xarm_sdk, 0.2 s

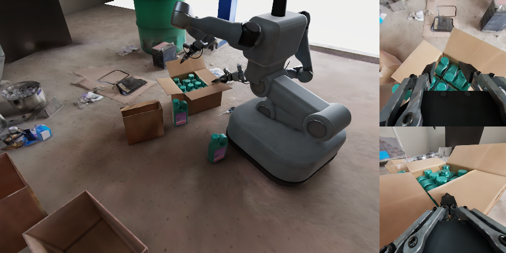R 367 87 242, 67 66 -34, 70 -71 1, 0. L 527 258 398, 58 28 -76, 43 -90 0, 56. Camera -709 1080 1105, 60 -43 -68, -58 -81 0
right.set_servo_cartesian([367.1, 87.1, 241.7, 179.0, -70.1, 45.7])
right.set_gripper_position(0)
left.set_servo_cartesian([527.5, 257.8, 398.3, -179.7, -40.1, 25.5])
left.set_gripper_position(470)

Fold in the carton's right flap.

right.set_servo_cartesian([366.1, 87.9, 241.3, 178.8, -70.1, 45.9])
left.set_servo_cartesian([527.5, 257.8, 398.3, -179.7, -40.2, 25.5])
left.set_gripper_position(479)
